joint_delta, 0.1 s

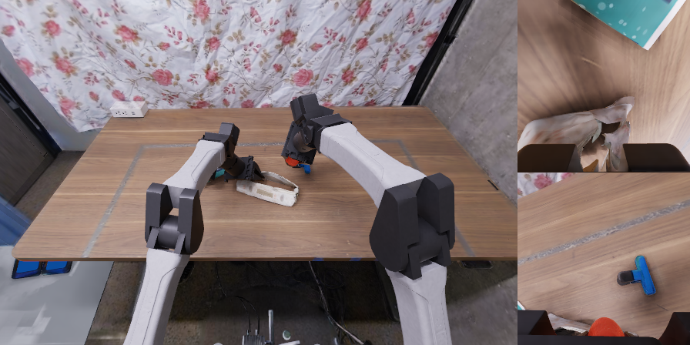R joints 18 132 123 -39 9 33, 554 -71 117, 67 5 -74, -21 -94 -26, 37. L joints -13 155 144 -57 20 -92, 560 24 26, 27 -41 -87, 92 -17 36, 8. Camera 17 30 634, 68 0 -73, -1 -100 -1

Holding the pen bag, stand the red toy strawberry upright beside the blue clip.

R462514497510464442483 L501468490510510496492
